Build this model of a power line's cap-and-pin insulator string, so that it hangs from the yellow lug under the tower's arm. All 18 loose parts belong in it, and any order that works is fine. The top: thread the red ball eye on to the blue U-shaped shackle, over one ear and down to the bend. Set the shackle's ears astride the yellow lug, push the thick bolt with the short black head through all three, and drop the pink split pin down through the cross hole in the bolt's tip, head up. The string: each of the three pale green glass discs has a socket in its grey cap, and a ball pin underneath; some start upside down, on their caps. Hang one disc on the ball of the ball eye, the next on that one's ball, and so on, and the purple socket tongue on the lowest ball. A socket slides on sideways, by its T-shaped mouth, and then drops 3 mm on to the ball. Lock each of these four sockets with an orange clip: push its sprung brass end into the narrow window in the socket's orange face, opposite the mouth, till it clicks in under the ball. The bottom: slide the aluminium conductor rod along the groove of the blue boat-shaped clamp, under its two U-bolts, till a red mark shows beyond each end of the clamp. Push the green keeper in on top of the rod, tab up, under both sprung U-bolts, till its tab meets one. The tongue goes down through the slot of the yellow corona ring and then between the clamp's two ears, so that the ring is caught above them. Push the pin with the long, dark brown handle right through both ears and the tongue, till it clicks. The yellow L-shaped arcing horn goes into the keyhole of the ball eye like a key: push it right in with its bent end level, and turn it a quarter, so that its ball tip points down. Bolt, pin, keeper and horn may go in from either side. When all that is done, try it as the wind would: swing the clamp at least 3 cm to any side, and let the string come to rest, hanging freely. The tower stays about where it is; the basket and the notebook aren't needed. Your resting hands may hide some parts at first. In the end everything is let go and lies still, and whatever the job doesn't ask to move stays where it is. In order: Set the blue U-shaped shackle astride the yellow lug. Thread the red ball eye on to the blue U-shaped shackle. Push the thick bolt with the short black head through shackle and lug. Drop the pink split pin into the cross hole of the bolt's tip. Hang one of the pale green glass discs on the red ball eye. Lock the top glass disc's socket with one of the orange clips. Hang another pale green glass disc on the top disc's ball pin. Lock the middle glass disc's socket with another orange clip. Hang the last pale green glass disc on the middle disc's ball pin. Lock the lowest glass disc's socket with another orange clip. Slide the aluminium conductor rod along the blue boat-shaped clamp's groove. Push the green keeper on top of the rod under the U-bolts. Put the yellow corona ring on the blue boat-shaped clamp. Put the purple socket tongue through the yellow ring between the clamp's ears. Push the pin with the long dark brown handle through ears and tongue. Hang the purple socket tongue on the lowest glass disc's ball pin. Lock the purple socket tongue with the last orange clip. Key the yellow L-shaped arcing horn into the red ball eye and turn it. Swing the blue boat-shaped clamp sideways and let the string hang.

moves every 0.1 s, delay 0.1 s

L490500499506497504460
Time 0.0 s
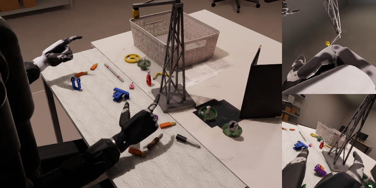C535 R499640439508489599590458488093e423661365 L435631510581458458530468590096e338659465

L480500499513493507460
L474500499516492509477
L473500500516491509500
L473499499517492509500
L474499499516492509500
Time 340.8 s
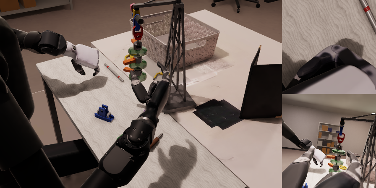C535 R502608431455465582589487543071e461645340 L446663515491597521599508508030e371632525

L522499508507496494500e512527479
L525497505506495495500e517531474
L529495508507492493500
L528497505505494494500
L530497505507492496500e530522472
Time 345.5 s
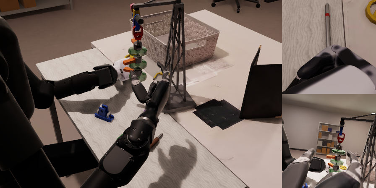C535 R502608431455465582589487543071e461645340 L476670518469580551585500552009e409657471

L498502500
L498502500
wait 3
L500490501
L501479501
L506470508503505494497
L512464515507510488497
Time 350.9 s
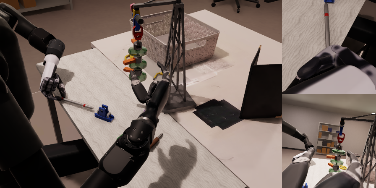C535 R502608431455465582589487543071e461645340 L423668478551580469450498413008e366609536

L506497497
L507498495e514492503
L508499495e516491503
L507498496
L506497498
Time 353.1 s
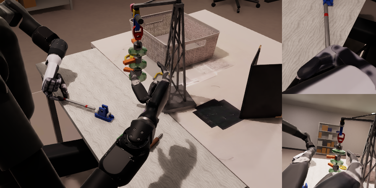C535 R502608431455465582589487543072e461645340 L426667476552579468449499414008e372606538

L503502498501504499497e514494501
L501502499e511494501
hold
L502500501
hold
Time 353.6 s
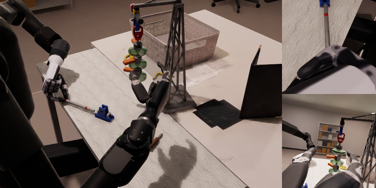C535 R502608431455465582589487543072e461645340 L427668476551579467446500416008e375605538

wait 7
L503500500
L505501499
L508501496
L510500494
L515500491e520498499
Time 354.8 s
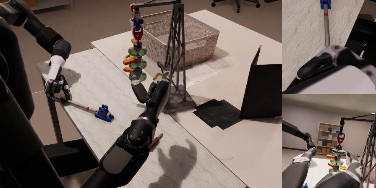C535 R502608431455465582589487543072e461645340 L429668475552579467446500416008e377606537

L519500489e525497498
L523499487
L525498485
L526499485
L525500485
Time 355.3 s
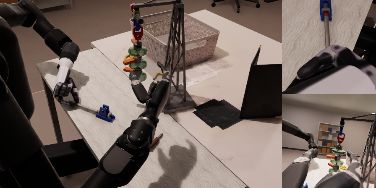C535 R502608431455465582589487543072e461645340 L439668469551579467446500416008e387606536

L525500485
L522499486e527498493
L517499490e523495494
L513499493
L511499494
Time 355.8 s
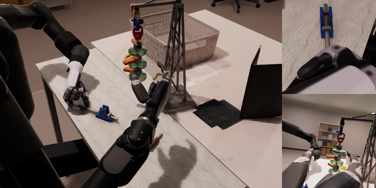C535 R502608431455465582589487543072e461645340 L449668463551579467446500416008e399607533

L510499494
L508500495
L506501497
L505501497e510496497
L506500497e511495497
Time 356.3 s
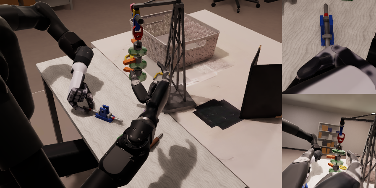C535 R502608431455465582589487543072e461645340 L453668461552579467446500416008e402608531

L507500496
L506499497
L502500498
L500500500
hold
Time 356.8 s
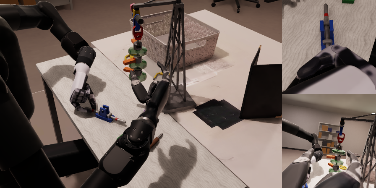C535 R502608431455465582589487543072e461645340 L455668460551579467446500416008e405607530

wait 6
L500500500500500500521
L500500500500500500521
L500500500500500500511
hold
hold
hold
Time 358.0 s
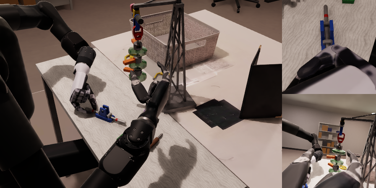C535 R502608431455465582589487543072e461644339 L455668460551579467446500416017e405606531

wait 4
R505497489499501493500 L495493503
R510494479498502486500 L491486506
R514495473496504483500 L494476502500501500529
R513497472495504484500 L499470497501502499529
R510500475494503486500 L507469485501503497517
R508503477493503487500 L512470477501504496506
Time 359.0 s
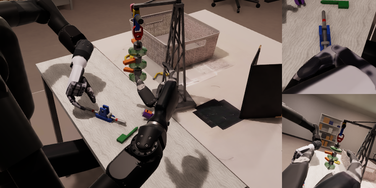C535 R507605421451480585585467541072e464640333 L453658459551579466445501417042e405601532

R506503481494502490500 L512476478501504496500
R506503482494502490500e499495492 L513485471499504496500
R506505481493502489500e498497494 L515493467499502497500
R506504482494502491500 L512497467
R504504490496501496500 L517503471498501499500
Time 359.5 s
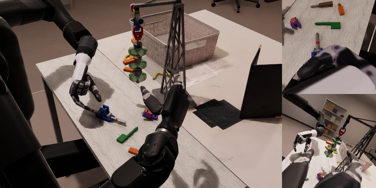C535 R509606412451498587579456543072e464636329 L460652446554576465442503419043e414599528

R501502496 L524508474
R499501499e496508507 L526510478498499499500
R499502499e496510509 L524511478497499500500
L522512480497499500500
R499502501 L520511481
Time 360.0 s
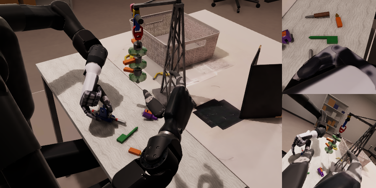C535 R510607411452500588578455543072e463637329 L471657437555575464443502418043e424604520

L514509484
Re497507508 L511507487498500500500
Re497508509 L509505489
L507505490498500501500
L506503491
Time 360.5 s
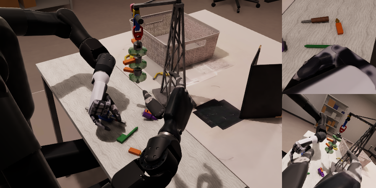C535 R510607411452500588579455543072e463639331 L477660432555575463443501418043e429608514

L505503492
L505502492
Re498506507 L505502492
Re498506508 L505502493498500500500
R500498501 L502501495
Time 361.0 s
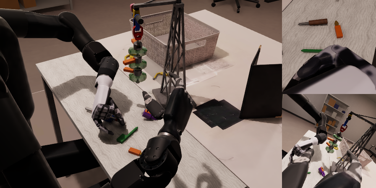C535 R510607411452501588578456543072e462639332 L479662430555575463443500418043e431610511

L500500497
L500499498
L500499498
L500499498
hold
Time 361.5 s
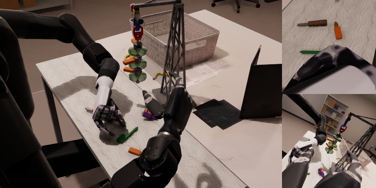C535 R510607411452500588578455543072e462640333 L480662429555575462443499418043e431611510

hold
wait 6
L502506499
L504511497
L503512497
L502511497
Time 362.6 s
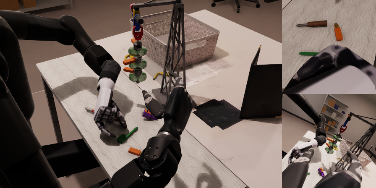C535 R510607411452500588578455543072e462640333 L481664428555574461444498417043e432613508

L502510498
L501509499
L500509499
L500509499
L500508499501501500490
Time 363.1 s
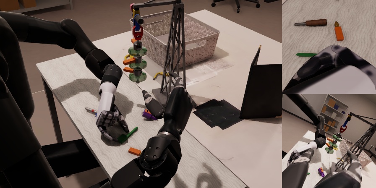C535 R510607411452500588578455543072e462640333 L482667427555574461444498417043e432615506

L499506500501501500490
L499505500501500500489
L499504501501500500493
L499504501501500500487e503496499
L499503501501500500490e503496499
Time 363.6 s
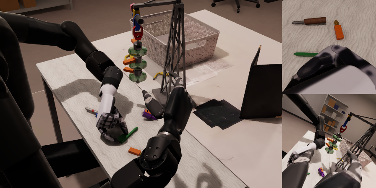C535 R510607411452500588578455543072e462640333 L482668426555573460444497417030e433616505

L498504501502501501494
L499503501501501500494
L499503501501500500494
L499502501501500501504
L500502501
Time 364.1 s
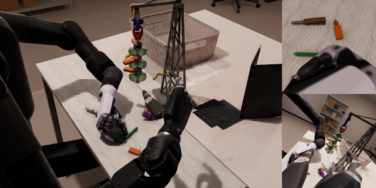C535 R510607411452500588578455543072e462640333 L482668426555574460443498418030e433615505

L499502501
L499502501
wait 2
L501490500
L502480500
L508476491495494500500
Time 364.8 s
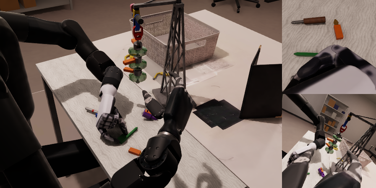C535 R510607411452500588578455543072e462640333 L482668426553575461443498418030e433615505

L515476483490487499500
L517479479487485500500
L515483478486485502500
L517483480486483503500
L516483482486483503500
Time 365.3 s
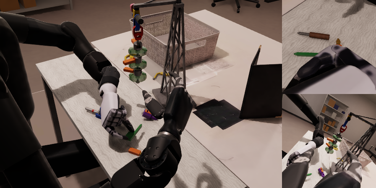C535 R510607411452500588578455543072e462640333 L491660420561572466467484407030e432619504

L514485485487484504500
L514487488487484505500
L513488491488484507500
L512489493488484508500
L511489496488485508500
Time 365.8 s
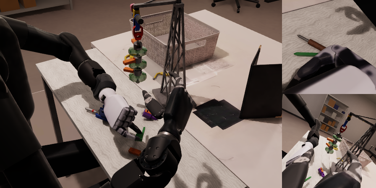C535 R510607411452500588578455543072e462640333 L497657416561574471497466406030e429627500

L510490497488485508500
L509491500489485509500e489522490
L507491501489485510500e488522490
L504492503488486512500
L503493504488487512500
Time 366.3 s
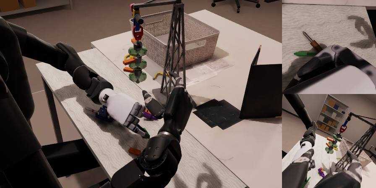C535 R510607411452500588578455543072e462640333 L501656417554580475527455415030e425634497

L503493506488487512500
L501493507488487512500
L498495507489488513500e488517491
L497496506489489514500e487518489
L494498505489490515500
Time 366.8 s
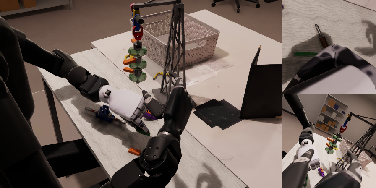C535 R510607411452500588578455543072e462640333 L500657421539587471555453431030e421640494

L492500505490491515500
L491501506490491516500
L491501507490492516500e490513490
L491502507491493516500e490513489
L490503506491494517500
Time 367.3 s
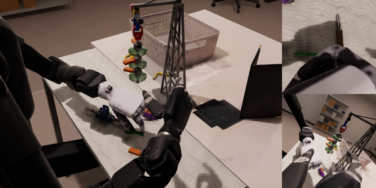C535 R510607411452500588578455543072e462640333 L495660424516591463575464445030e418645491

L491503507491495517500
L493502509492495517500
L493501510492496517500e498504495
L492500510491497517500e497504496
L489498508489498517500
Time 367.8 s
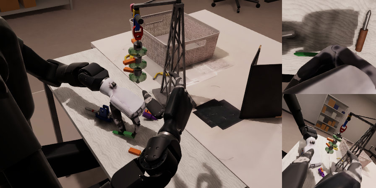C535 R510607411452500588578455543072e462640333 L489663426492588453585481451030e416646490

L487498508489499517500
L486494509489500515500
L488493511490501513500
L492494510493500509500
L495499508495500506500e496502501
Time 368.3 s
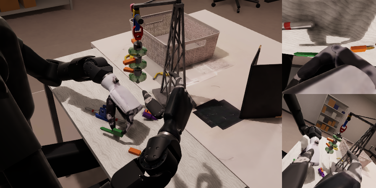C535 R510607411452500588578455543072e462640333 L480662428467572439587497450030e415647491

L496502505495500505500
L496504504496500505500
L498503503497499503500
L500503503
L501504502
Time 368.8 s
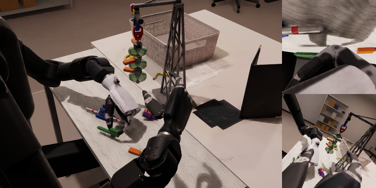C535 R510607411452500588578455543072e462640333 L478663428462567436586500448030e414648491

L502505502
L502505502
L502502502
L502500501
L502499501
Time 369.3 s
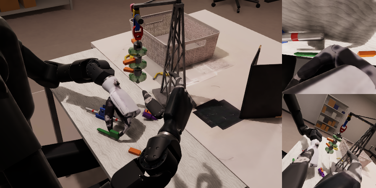C535 R510607411452500588578455543072e462640333 L478665428462566435586500449030e413648491

L502499502
L502498502
L502498501
L502499501
L502499501
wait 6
L500501500
L500503500501500501500
L500504500
L500504500502500501500
L499504500
L499505500502501501500
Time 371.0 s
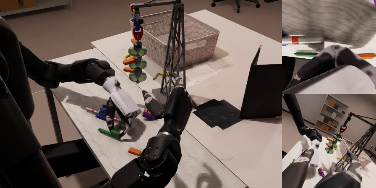C535 R510607411452500588578455543072e462640333 L479666429463567435587500450030e413648490

L499505499
L499505499502501501500
L498503498
L498502498
L498501498
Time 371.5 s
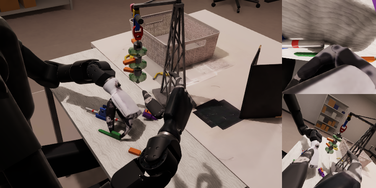C535 R510607411452500588578455543072e462640333 L479668429462568437587502450030e413648490

L498501498
L498502499
L498502499
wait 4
L500500500500500500521
L500500500500500500521
L500500500500500500510
L500500500500500500505
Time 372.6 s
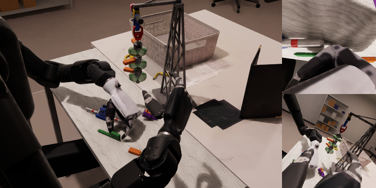C535 R510607411452500588578455543072e462640333 L479668429462568437586502450037e414648490

hold
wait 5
R493510509495498499460 L500492504
R487520519489495499460 L501484507
R488518517490495499474 L502484507
R488518515490495498495 L501481515497496498500
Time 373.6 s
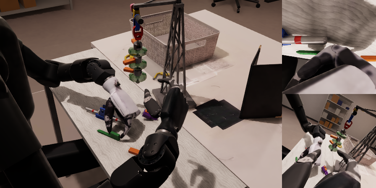C535 R506613416448509585576460551034e463640333 L478665430461568438586503449038e413648492

R486523516487495498500 L498479521494493498500
R486521514489496498500 L498482522494493498500
R486520511490496498500 L492486526493491498500
R486523511488496498500 L488485530492488498500
R486523511488496498500 L487487531492488498500
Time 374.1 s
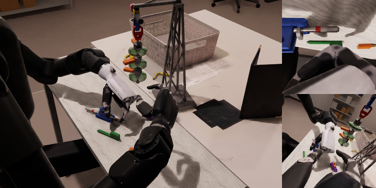C535 R500624423443527578571468563031e464639334 L475656440471562427591496459038e406648497

R487521509489496497500 L487489532493489497500
R487522508489496496500 L485491534494489497500
R486523507488496497500 L484492537495489497500
R486523506488496497500 L483493537496490497500
R486523504488496496500 L483494537497490497500
